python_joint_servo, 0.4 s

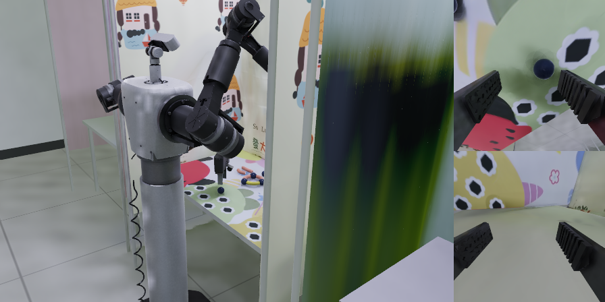R joints 50 108 62 109 -116 -36 29, 432 -433 294, 32 -3 -95, 95 1 32, 80. L joints -105 -105 153 -105 -8 125 -18, 368 87 71, 1 1 -100, -77 -64 -2, 65. Camera -679 -1377 874, 56 76 -34, 81 -59 0
right.servo_j([0.873, 1.881, 1.076, 1.902, -2.025, -0.620, 0.502])
right.gripper.move(0.080)
left.servo_j([-1.841, -1.828, 2.671, -1.837, -0.141, 2.190, -0.319])
left.gripper.move(0.065)

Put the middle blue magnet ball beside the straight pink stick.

left.servo_j([-1.792, -1.857, 2.700, -1.851, -0.091, 2.206, -0.401])
left.gripper.move(0.066)
